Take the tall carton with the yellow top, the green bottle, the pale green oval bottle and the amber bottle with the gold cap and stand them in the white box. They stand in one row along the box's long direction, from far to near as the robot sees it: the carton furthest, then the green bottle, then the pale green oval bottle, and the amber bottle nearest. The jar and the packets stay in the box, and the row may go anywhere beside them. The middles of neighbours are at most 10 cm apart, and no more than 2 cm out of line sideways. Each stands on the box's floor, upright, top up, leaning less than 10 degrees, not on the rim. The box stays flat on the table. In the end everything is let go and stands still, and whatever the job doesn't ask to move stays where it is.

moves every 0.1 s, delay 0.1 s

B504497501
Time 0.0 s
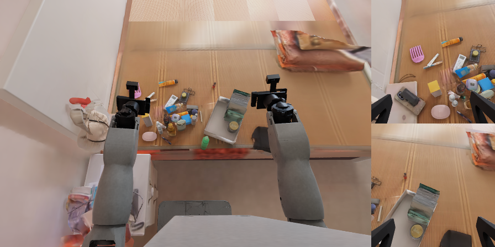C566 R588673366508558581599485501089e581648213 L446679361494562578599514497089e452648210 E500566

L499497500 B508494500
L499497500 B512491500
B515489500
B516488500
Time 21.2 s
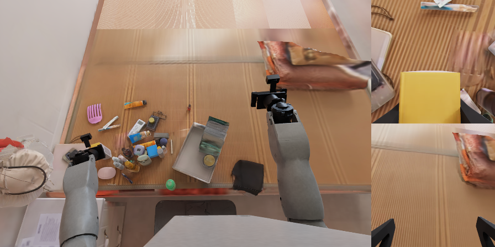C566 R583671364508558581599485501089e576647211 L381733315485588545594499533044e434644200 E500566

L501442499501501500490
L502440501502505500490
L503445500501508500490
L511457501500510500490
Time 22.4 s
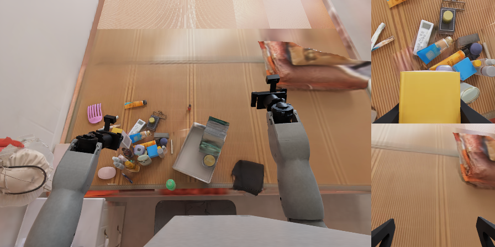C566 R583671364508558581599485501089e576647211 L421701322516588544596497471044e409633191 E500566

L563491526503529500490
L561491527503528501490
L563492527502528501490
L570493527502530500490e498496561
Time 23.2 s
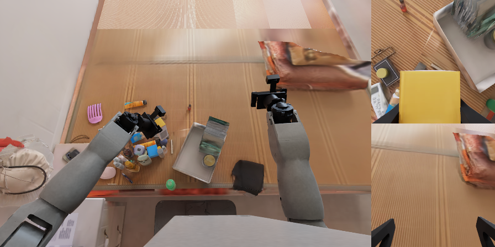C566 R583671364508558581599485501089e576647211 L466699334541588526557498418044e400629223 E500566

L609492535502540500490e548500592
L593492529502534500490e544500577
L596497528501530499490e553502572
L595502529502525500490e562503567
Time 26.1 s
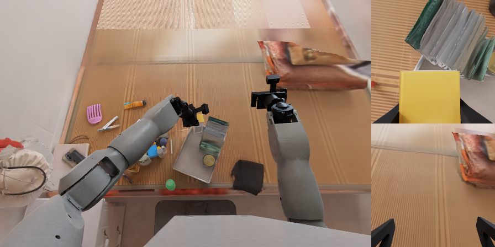C566 R583671364508558581599485501089e576647211 L511715348549587505513499401044e432632257 E500566

L502520503
L502529504
L501535502
L500534500499499501490
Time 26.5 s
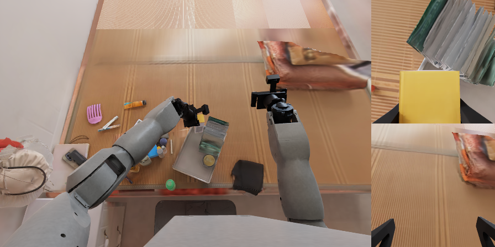C566 R583671364508558581599485501089e576647211 L512722350550587506513500401044e437632258 E500566

L501530499
L501526499
L502520499
L501516501
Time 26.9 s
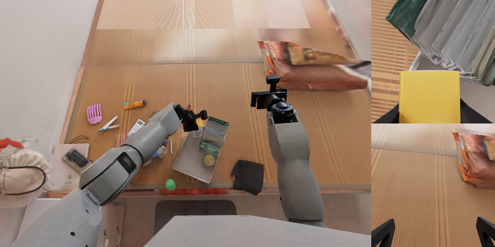C566 R583671364508558581599485501089e576647211 L512734349549587505514498401044e444633260 E500566

L500511501
L500508501
L499505500500500501520
L499503500500500501520
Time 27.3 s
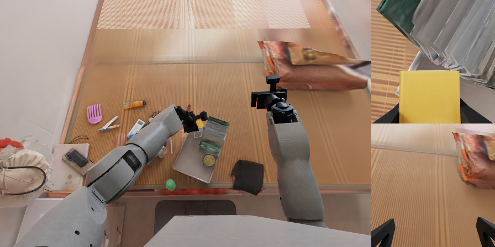C566 R583671364508558581599485501089e576647211 L512737349549587505514498401045e448632261 E500566

L500502500500500501515
L499503499
L499503498
L498504498
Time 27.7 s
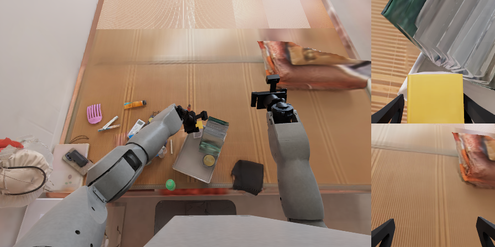C566 R583671364508558581599485501089e576647211 L513737350549587506514499401061e448632262 E500566

L498504498
L497505498
L497505498
L497504498
L498504498
L497505498
L496505498
L497504498
L497504498
L497505498
L496505498
L497504498
L497504498
L497505498
L497505498
L497504498
L497504498
L497505498
L496505498
L497504498
L497504498
L496505498
L496505498
L496505498
L497504498
L497504498
L496499498
L494495498
L491483497
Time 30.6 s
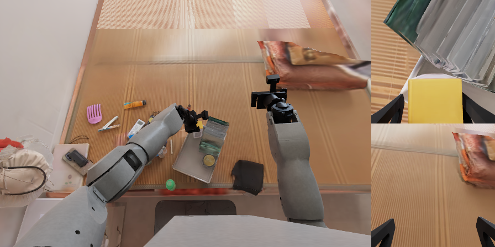C566 R583671364508558581599485501089e576647211 L515735350549587506513499401061e447632261 E500566

L484475496
L476465497500499501518
L473462494500499501518
L473467484500499500510
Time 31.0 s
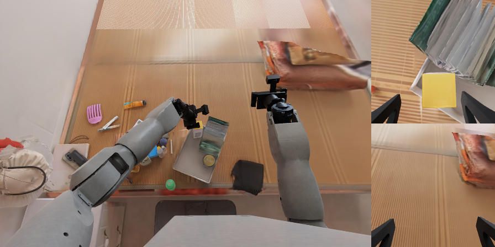C566 R583671364508558581599485501089e576647211 L512721351550586507513500401073e436632258 E500566

L474474476500498499500
L472487457499497498500
L479501463
L477507455498498500500
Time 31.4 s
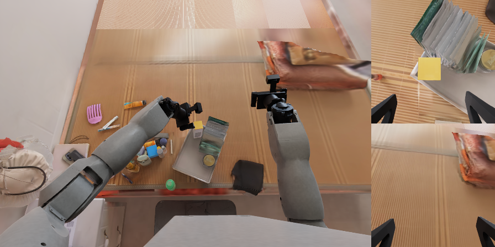C566 R583671364508558581599485501089e576647211 L503708343553584510516501401078e420632249 E500566

L482507470
L486501462500498498500
L487505469
L482503462500497499500
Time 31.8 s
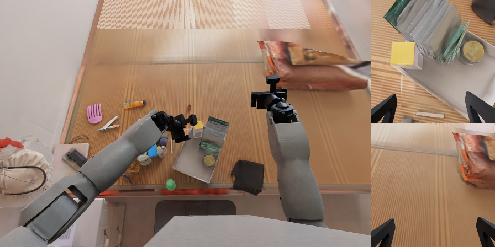C566 R583671364508558581599485501089e576647211 L499708330554583511519501402078e412632237 E500566

L484506464
L479511453498497499500
L484507463
L483504459500497498500
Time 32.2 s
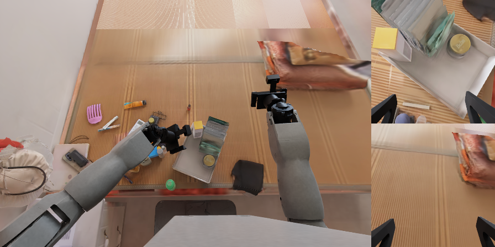C566 R583671364508558581599485501089e576647211 L493709318556582513523500403078e404631225 E500566

L485505464
L482505458500498499500
L484506464499498499500
L483505456499498498500e483490462
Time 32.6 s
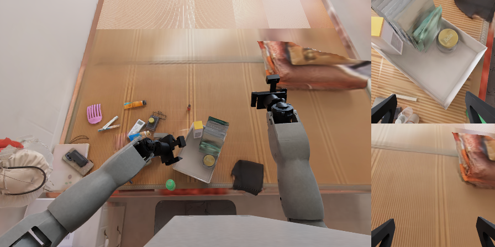C566 R583671364508558581599485501089e576647211 L488709305557580517526501404078e397628213 E500566

L486505463e487491468
L484504457500498499500
L486506463499498499500
L484507456498498499500
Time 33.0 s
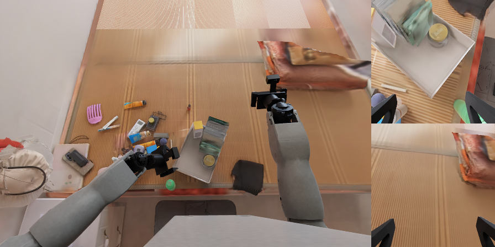C566 R583671364508558581599485501089e576647211 L483708293559578520530502405078e392624201 E500566

L488505467
L487504464500499499500
L483506459
L482508462499499500500
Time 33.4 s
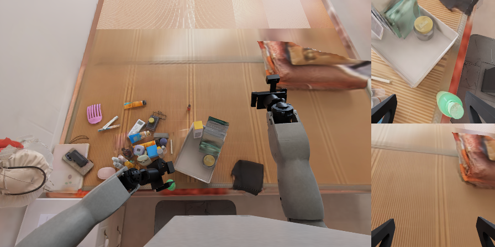C566 R583671364508558581599485501089e576647211 L479709280560577521532501405078e387618192 E500566

L484513462
L491512476
L495510486
L498507494
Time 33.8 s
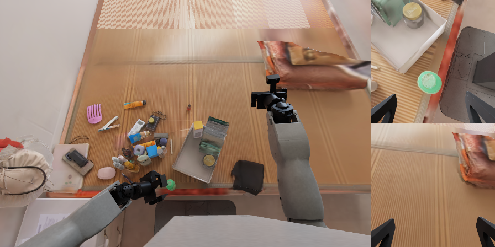C566 R583671364508558581599485501089e576647211 L473713268560578519532499405078e382612186 E500566

L498504498
L499503499
L499503499
L499503499
L498503499
L498503499
L499503499
L499503499
L499503499
L499503498
L499503499
L499502499
L499502499
L499502499
L499502499
L499502499
L499502499
L499502499
hold
L500506503
L500510507
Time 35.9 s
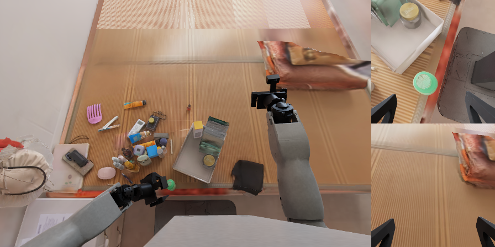C566 R583671364508558581599485501089e576647211 L474713267560578519532499405078e383613186 E500566

L502522511501499499500
L507530514
L511536509
L515535506
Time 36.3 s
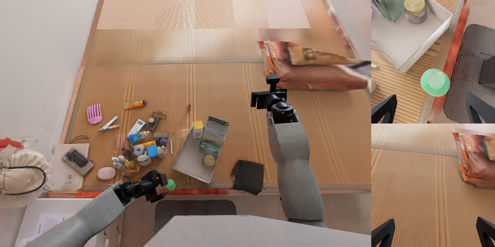C566 R583671364508558581599485501089e576647211 L473723271560577521533500406078e387618188 E500566

L513528506
L510523505
L507516504
L505511503
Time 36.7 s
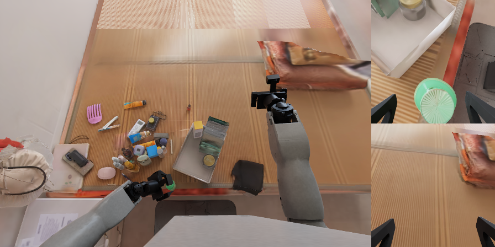C566 R583671364508558581599485501089e576647211 L477733273560577521533500406078e395624190 E500566

L503505502500500499460
L502501501500500499460
L502500500500500500465
L501501500500500500483
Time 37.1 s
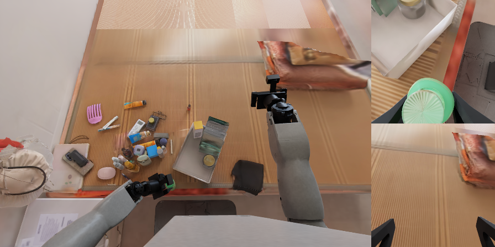C566 R583671364508558581599485501089e576647211 L478735273560577521533500406046e396626190 E500566

L502501500500500500484
L501501500500500500484
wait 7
L501496500
L501491500
L499479499
L502465500
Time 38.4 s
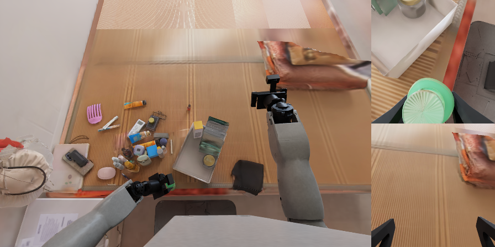C566 R583671364508558581599485501089e576647211 L479733273560578521533500406046e395625190 E500566

L499455502
L497453502
L505461513
L513470524
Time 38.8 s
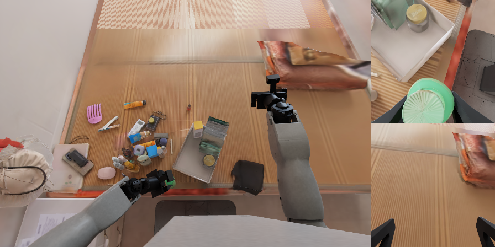C566 R583671364508558581599485501089e576647212 L479717275560577521533500406046e390620190 E500566

L521483541500499499490
L531486559
L536491568502498498490
L524495547
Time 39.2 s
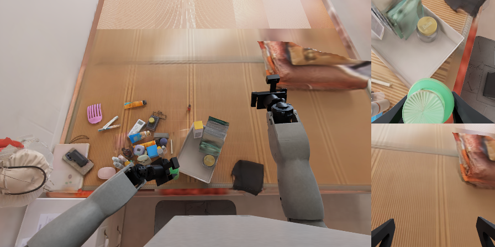C566 R583671364508558581599485501089e576647211 L485712289559578520534499406046e393624197 E500566

L523497546501498499490
L517498530
L518503538
L525502551500498500490
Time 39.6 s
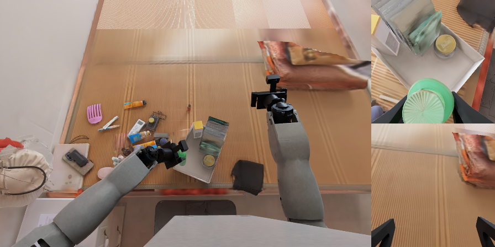C566 R583671364508558581599485501089e576647212 L492712304558578521536499407046e403632209 E500566

L531495561
L532490560503498497490
L523494545
L517499533
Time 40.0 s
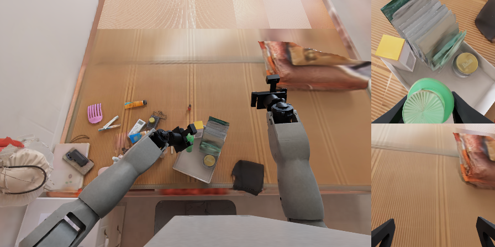C566 R583671364508558581599485501089e576647211 L503712324559578524538499408046e415637222 E500566

L511500521
L507499513
L504499506
L503498503
